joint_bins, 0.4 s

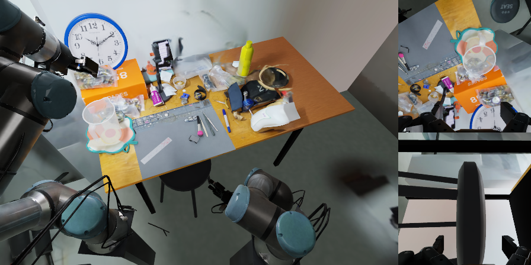R joints 60 51 48 -280 -5 91, 400 -74 -441, 58 82 0, -1 0 100, 88. L joints 72 -127 111 -102 -82 -15, 367 364 432, 48 -1 -88, 2 100 0, 88. Camera -158 -27 927, 56 3 -83, 7 -100 2

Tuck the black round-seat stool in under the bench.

114 128 133 119 143 133 254 128 128 128 128 128 128 255
